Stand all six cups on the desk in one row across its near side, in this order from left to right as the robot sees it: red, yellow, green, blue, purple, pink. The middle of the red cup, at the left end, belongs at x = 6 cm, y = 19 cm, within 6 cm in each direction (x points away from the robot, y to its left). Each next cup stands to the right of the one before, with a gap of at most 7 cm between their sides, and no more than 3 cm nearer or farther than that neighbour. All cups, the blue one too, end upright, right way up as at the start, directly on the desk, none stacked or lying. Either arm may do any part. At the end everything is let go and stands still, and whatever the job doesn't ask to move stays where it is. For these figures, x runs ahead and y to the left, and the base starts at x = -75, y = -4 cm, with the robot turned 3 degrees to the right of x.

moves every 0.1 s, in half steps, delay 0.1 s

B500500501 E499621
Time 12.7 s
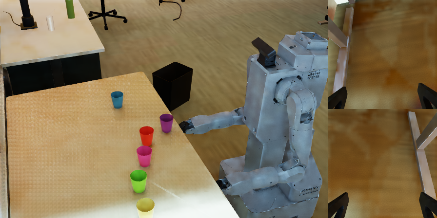C534 R494902728424563484469486594089e640868765 L537902588429563468471516594089e678868641 E500534

R496496501 L502504499 E499620
R496496501 L502506499 E499576
R496498501 L502504499 E499517
hold
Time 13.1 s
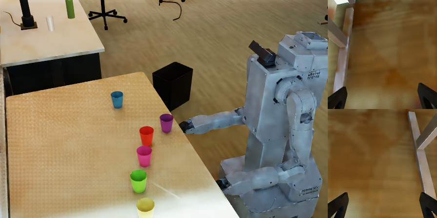C534 R494902728424563484469486594089e640868765 L537902588429563468471516594089e678868641 E500555

hold
R515496505485498495500 L519500506517502505500
R533494510470496489500 L538498514535504509500
R568490525480494490500 L577494521524508503500
R594490533496490493500 L607492533507512496500
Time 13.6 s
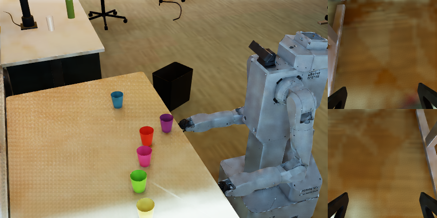C534 R497900729427563475467499594089e644867768 L541900589426564478473501596089e683867641 E500555

R613478526502484492500 L622478546502518492500
R613466534505482491500 L629470537500518492500
R597438532506480494500 L617442529499520491500
R582420533506480494500 L608422529499522491500e615452445
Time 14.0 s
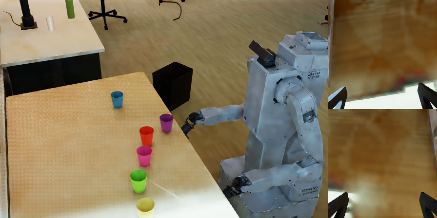C534 R518894733434567467457501590089e658864780 L562895597427567488483499599089e704863639 E500555

R559404524506480494500 L583400523500522494500
R543392515506480495500e470444648 L562392515498520493500
R522388509505482497500e414400714 L535384509497518495500
R515380511507482496500e380364742 L519382508499518498500
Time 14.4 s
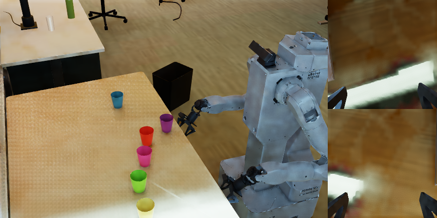C534 R528876737440569461447502585089e660858797 L577875601429570498497499600089e719855628 E500555

R517388507508482494500e370352732 L512402502497514495500e528376270
R515388505508482494500e370350713 L511404499496514493500e518370277
R516402501506484494500e387366679 L509420505498512493500e510388317
R516424503508488494500e406386645 L506436506498510493500e504408357
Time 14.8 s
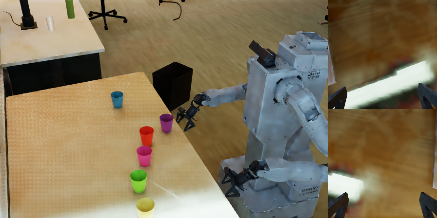C534 R527867738441570459444501583089e651849815 L578865601429570501501499600089e723846609 E500555

R514444502508490494500e425408609 L506456506497508495500e501430396
R512460502506492495500e445430577 L507474504497506495500e502454434
R508476502505494497500e464454548 L504490501497504497500
R501492502
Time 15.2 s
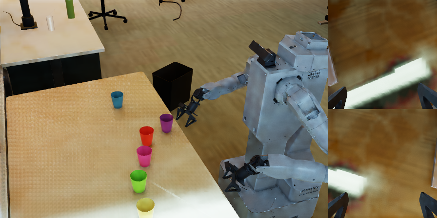C534 R529859738445572458440501580089e642839829 L579858602430572504505500600089e724836593 E500555

hold
hold
hold
hold
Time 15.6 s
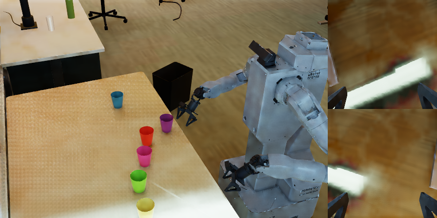C534 R530858738445572458439500579089e640835831 L579857602430572504505500600089e723835593 E500555

R500488500e502488499 L502488501e502486501
R500472500e501474498 L502474501e502472501
R501460498e500460500 L502460501e502460501
R500454500e500454500 L500454500e500454500
R500452500e500454500 L499454502e500454500
R500452500e500454500 L500452500e500454500
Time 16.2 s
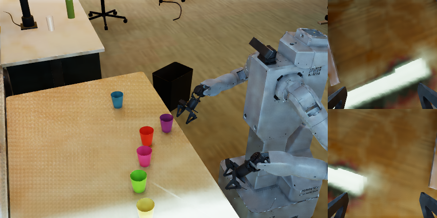C534 R530853738445572458439500580089e640831831 L579852602431572504505500600089e724831593 E500555

R500454500e500454500 L500452500e500454500
R500454500e500454500 L499452502e500454500
R500452500e500454500 L499452502e500454500
R501452498e500454500 L500452500e500454500
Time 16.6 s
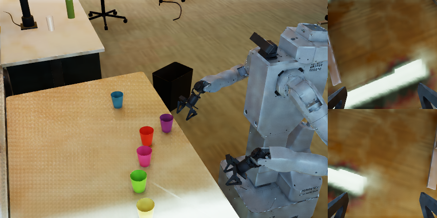C534 R529846738445572458439500580089e640824831 L579845602431572503505500600089e724824593 E500555

R501452498e500454500 L500454500e500452500
R500452500e500454500 L500454500e500454500
R500454500e502452501 L500452500e500454500
R502456501e502454501 L500452500e500454500
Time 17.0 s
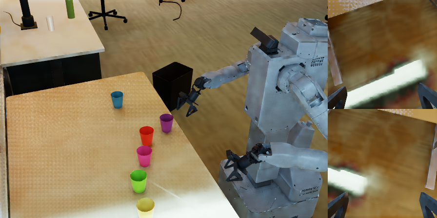C534 R529839738445572458439500580089e640817831 L579838602431572503505500600089e724816593 E500555

R500454500e500452500 L499452502e500454500
R500454500e500454500 L499452502e500454500
R500452500e500454500 L500452500e500454500
R500452500e500454500 L500452500e500454500
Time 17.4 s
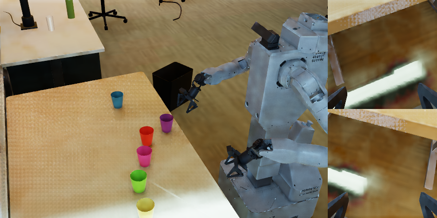C534 R529832738445573458439500580089e640810831 L579831602431572503505500600089e724810593 E500555

R500454500e500454500 L500452500e500454500
R500454500e500452500 L500454500e500454500
R500454500e500452500 L500454500e500454500
R500452500e500452500 L500454500e500454500
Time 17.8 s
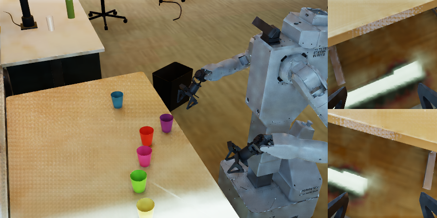C534 R529825738445573458439500580089e640803831 L579824602431572503505500600089e724803593 E500555

R500452500e500454500 L499452502e500454500
R501454498e500454500 L499452502e500454500
R501454498e500454500 L500452500e500454500
R500452500e500454500 L500454500e500454500
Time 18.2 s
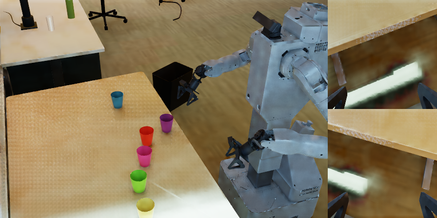C534 R529818738445573458439500580089e640796831 L579817602431572503505500600089e724796593 E500555

R502454501e502452501 L500454500e500454500
R502454501e502452501 L500454500e500454500
R500454500e500454500 L500452500e500454500
R500454500e500454500 L499452502e500454500
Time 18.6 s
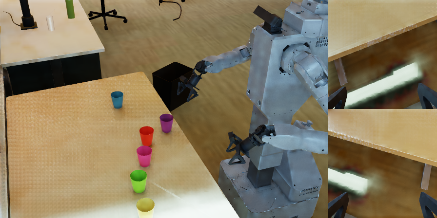C534 R529811738445573458439500580089e640789831 L579810602431572503505500600089e724789593 E500555

R500454500e500454500 L499454502e500454500
R500454500e500452500 L500454500e500454500
R500454500e500452500 L498452499e500452500
R500454500e500454500 L500452500e500454500
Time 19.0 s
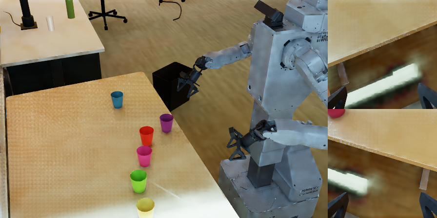C534 R529804738445573458439500580089e640782831 L579803602431572503505500600089e724782593 E500555

R500452500e500454500 L500452500e500454500
R500456500e502452499 L500456500e501452502
R500454500e502448499 L498452499e501448502
R500450500e502448501 L498450499e500448500
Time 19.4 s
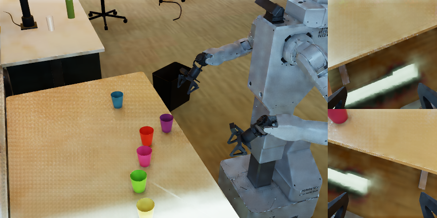C534 R530798738445573459440500580089e640775831 L579797601431572503505500600089e724775593 E500555

R501452498e502452501 L498452501e500452500
R501452498e502452501 L499454502e500454500
R501454498e502454501 L500452500e500454500
R502454499e502454501 L498452499e500454500
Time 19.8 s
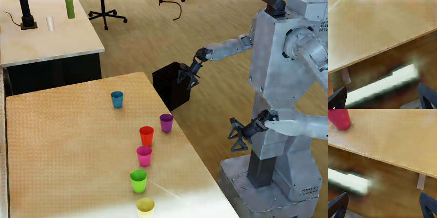C534 R530790739445573459440500580089e640768831 L579790601431572503505500600089e724767593 E500555

R502454501e502454501 L499452502e500454500
R500454500e500454500 L499452502e500454500
R501454498e500454500 L499454502e500454500
R501456498e500458500 L498458501e500458500
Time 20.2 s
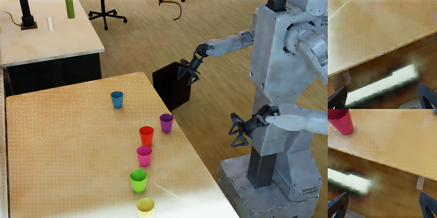C534 R530783738445573459440500580089e640761831 L579783601431572503505500600089e724761593 E500555

R500470500e500472500 L498470501e500472500
R500486500e502482501 L498484499e502482501
R499494502e502486499 L499492498e501486502
R499496502e502488499 L501494498e503488505
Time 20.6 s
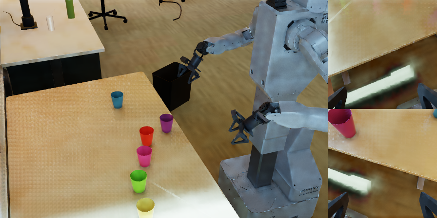C534 R530780738446573458440501580089e640758831 L579780602431572504505499600089e724758593 E500555

R499496502e502488499 L501494498e503488505
R499494502 L500494500
R499494502 L498494499
R498496499 L500494500
L500496500
R500496500
R500496500 L500496500
hold
hold
L500496500
R500496500
L500496500
R500496500 L500496500
hold
L500496500
L500496500
hold
hold
L500496500
L500496500
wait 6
B505500500
B509501500
B514501500
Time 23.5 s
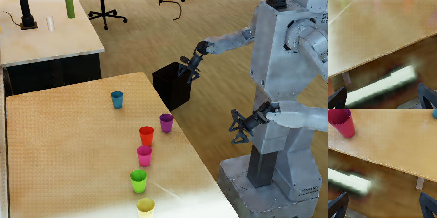C534 R529780738446573458440500580089e640758831 L579779602431572504505499600089e723758593 E500555

B518502500
B519502500
B520503500
B520503500
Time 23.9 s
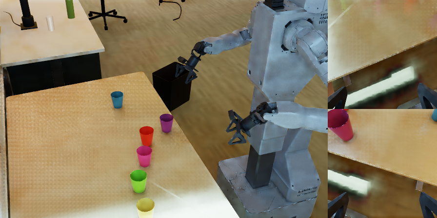C534 R526780737446573458440500580089e636758830 L575779601431572504505499600089e720758591 E500555

B520503500
B520503500
B520503500
B520503500
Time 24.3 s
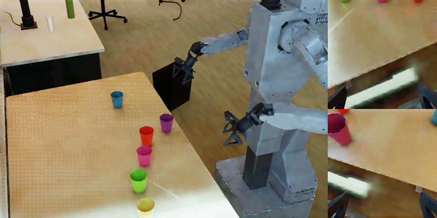C534 R521780735446573458440500580089e631758828 L570779599431572504505499600089e715758589 E500555

R500496500 B519503500
B519503500
B519503500
B520503500
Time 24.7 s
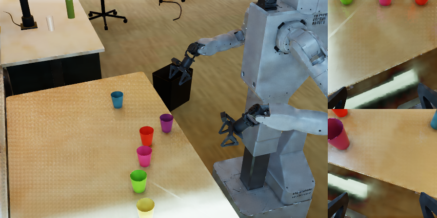C534 R516780733446573458440500580089e627758826 L566779597431572504505499600089e710758588 E500555

B520504500
B520504500
B520504500
B520503500
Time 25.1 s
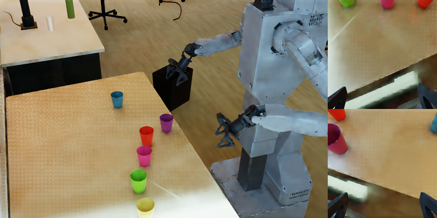C534 R512780731446573458440500580089e622758824 L561779595431572504505499600089e706758586 E500555

B519503500
B519503500
B519503500
R500496500 B519503500
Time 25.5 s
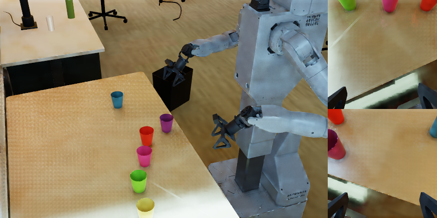C534 R507780730446573458440500580089e618758822 L557779593431572504505499600089e701758584 E500555

B520503500
B520503500
B520503500
B520503500
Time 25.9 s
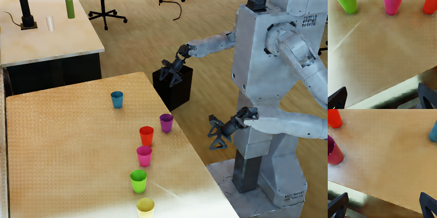C534 R503780728446573458440500580089e613758820 L552779591431572504505499600089e697758582 E500555

B520503500
B520504500
R500496500 B519504500
B519504500
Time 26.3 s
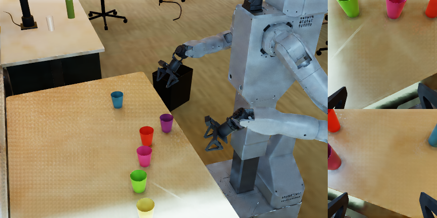C534 R498780726446573458440500580089e608758819 L547779589431572504505499600089e692758580 E500555

R500496500 B519503500
R498496501 B520503500
B520503500
B520503500
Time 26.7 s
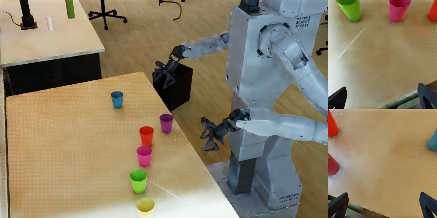C534 R493780724446573458440500580089e604758817 L543779587431572504505499600089e687758578 E500555

B520503500
B520503500
B519503500
R500496500 B519503500
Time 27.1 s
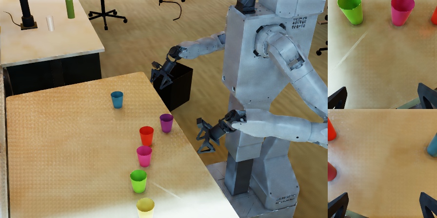C534 R489780722446573458440500580089e599758815 L538779585431572504505499600089e683758576 E500555

R500496500 B515503500
R501496498 B510503500
B505502500
R500496500 L498496499
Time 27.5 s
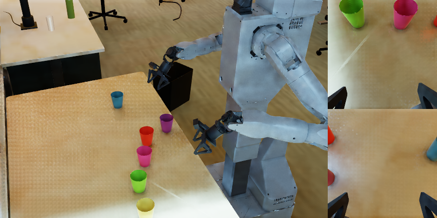C534 R485780720446573458440500580089e596758813 L535779584431572504505499600089e679758575 E500555

hold
hold
R510496486
R521496473500496500500
R543496442500488500500e481478515
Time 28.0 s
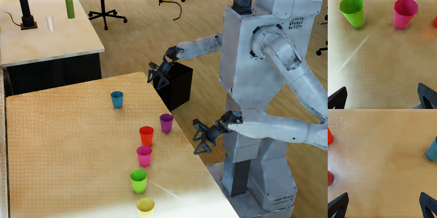C534 R486780719445573459440500580089e595758813 L534779584431572504505499600089e679758575 E500555

R556494421499482502500e468476517 L500496500
R563490409499476504500 L500496500
R563488404499474504500 L500496500
R560508407499476504500e448488501
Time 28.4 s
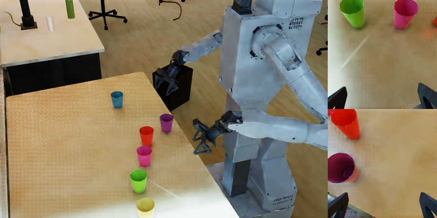C534 R499781703452573451429501571089e590755815 L534779584431572504505499600089e679758575 E500555

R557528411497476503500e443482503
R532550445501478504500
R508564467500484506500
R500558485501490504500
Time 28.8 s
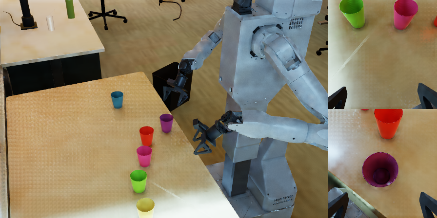C534 R510790687460572442418501558089e582755815 L534779584431572504505499600089e679758575 E500555

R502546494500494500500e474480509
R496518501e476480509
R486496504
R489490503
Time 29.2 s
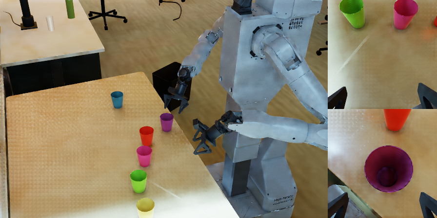C534 R512799686463572441416502554089e579753815 L534779584431572504505499600089e679758575 E500555

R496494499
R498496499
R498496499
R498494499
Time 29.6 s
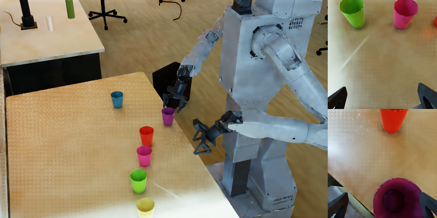C534 R511798686463572441416501555089e579753815 L534779584431572504505499600089e679758575 E500555

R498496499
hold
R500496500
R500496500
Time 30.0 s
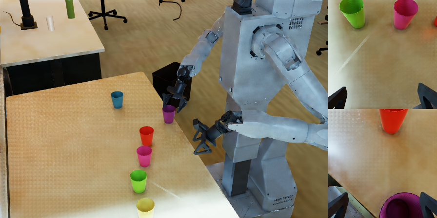C534 R510798686462572441416501555089e578752816 L534779584431572504505499600089e679758575 E500555

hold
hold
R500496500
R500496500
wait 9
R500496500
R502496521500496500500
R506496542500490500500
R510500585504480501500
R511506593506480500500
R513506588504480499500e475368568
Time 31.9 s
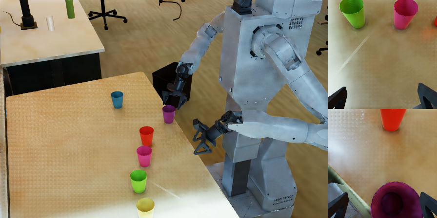C534 R511797693466570438413501549089e577742823 L534779584431572504505499600089e679758575 E500555

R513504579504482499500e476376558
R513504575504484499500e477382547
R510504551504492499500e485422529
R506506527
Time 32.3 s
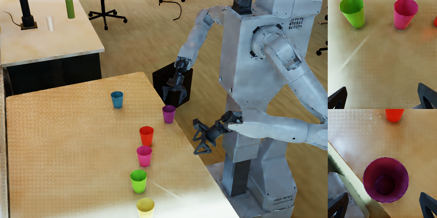C534 R512797705471570435408499539089e573724832 L534779584431572504505499600089e679758575 E500555

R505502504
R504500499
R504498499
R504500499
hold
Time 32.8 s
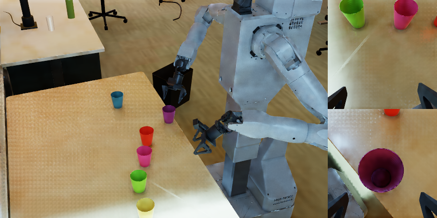C534 R512797707472571436408499539089e572720833 L534779584431572504505499600089e679758575 E500555

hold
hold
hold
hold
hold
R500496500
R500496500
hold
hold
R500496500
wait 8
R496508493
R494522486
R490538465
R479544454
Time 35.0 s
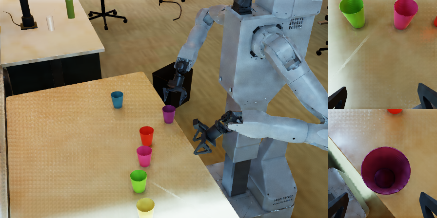C534 R513801705473572436408500539089e574725831 L534779584431572504505499600089e679758575 E500555

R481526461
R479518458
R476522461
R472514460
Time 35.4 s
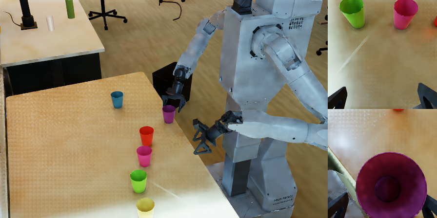C534 R510809698473572436408500539089e576739825 L534779584431572504505499600089e679758575 E500555

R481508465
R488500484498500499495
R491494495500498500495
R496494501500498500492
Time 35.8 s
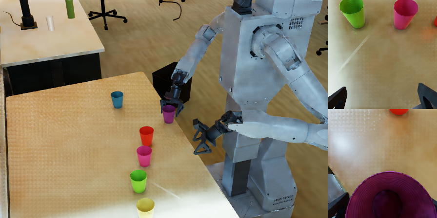C534 R508812693473571435408501539085e575746820 L534779584431572504505499600089e679758575 E500555

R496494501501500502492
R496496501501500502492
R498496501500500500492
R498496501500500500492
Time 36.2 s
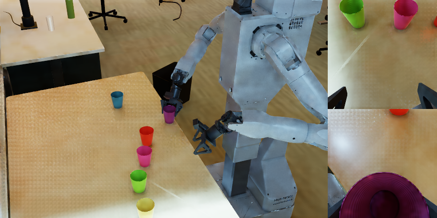C534 R508812693473571435408501539075e575746820 L534779584431572504505499600089e679758575 E500555

R498496501500500500495
R498496499500500500495
R498484499500500500506
R498472499
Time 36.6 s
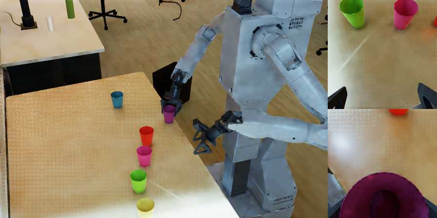C534 R508812693473571435408501539074e575746820 L534779584431572504505499600089e679758575 E500555

R492458500
R479444500
R471454499
R469468499
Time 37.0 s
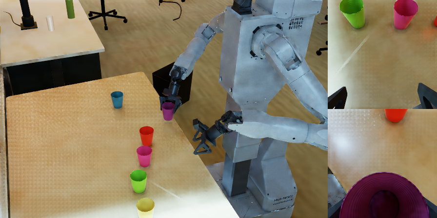C534 R505805693473571435408501539074e573744820 L534779584431572504505499600089e679758575 E500555

R484484497
R496492499
hold
hold
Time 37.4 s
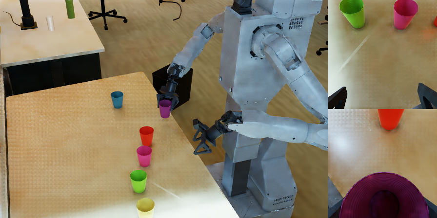C534 R502802693473571435408500539074e571744820 L534779584431572504505499600089e679758575 E500555

R504498499
R502498499
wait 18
R500496500
R484488499
R468480496
R423478493
R386476488
R358478486
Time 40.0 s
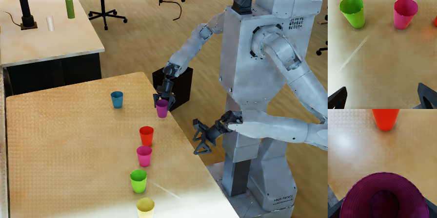C534 R495801693475572435407502538074e567745817 L534779584431572504505499600089e679758575 E500555

R350480484498502506500
R342488483
R340496483e415522424
R346510482e420520421
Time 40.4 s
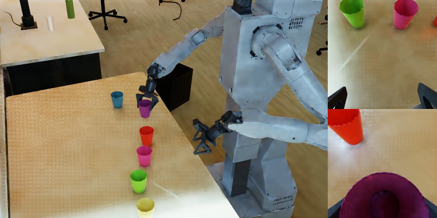C534 R471801691474572435408501539074e555750808 L534779584431572504505499600089e679758575 E500555

R351522482e423520416
R390534483e446518431
R436538485e471516451
R480528490
